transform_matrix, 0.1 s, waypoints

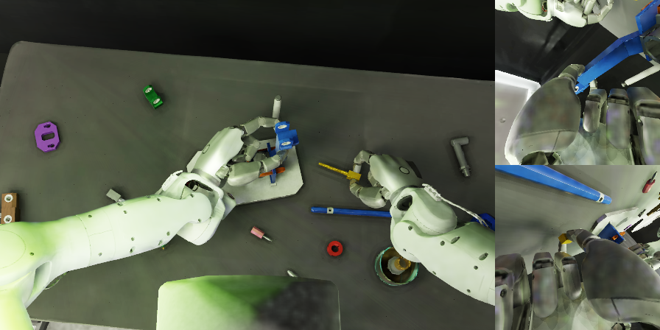R 453 -219 30, 17 41 -90, -91 41 2, 10, tips -46 -82 194, -45 -100 194, -29 -73 101, -9 -77 96, 10 -85 87. L 480 -61 168, 18 -95 -25, 98 19 0, 25, tips -44 80 195, -44 113 194, -23 80 98, -2 81 92, 15 86 84. Camera 175 2 1053, 28 0 -96, 0 -100 0
right matrix: -0.371 -0.914 0.166 0.453 -0.816 0.406 0.411 -0.219 -0.443 0.016 -0.896 0.030; gripper: 0.010; thumb: -0.046 -0.082 0.194; index: -0.045 -0.100 0.194; middle: -0.029 -0.073 0.101; ring: -0.009 -0.077 0.096; little: 0.010 -0.085 0.087
left matrix: -0.051 0.982 0.182 0.480 0.248 0.189 -0.950 -0.061 -0.967 -0.004 -0.253 0.168; gripper: 0.025; thumb: -0.044 0.080 0.195; index: -0.044 0.113 0.194; middle: -0.023 0.080 0.098; ring: -0.002 0.081 0.092; little: 0.015 0.086 0.084

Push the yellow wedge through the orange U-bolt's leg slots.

right matrix: -0.505 -0.854 0.122 0.423 -0.695 0.487 0.529 -0.199 -0.511 0.183 -0.840 0.050; gripper: 0.000
left matrix: -0.054 0.982 0.180 0.480 0.254 0.188 -0.949 -0.061 -0.966 -0.006 -0.260 0.168; gripper: 0.000
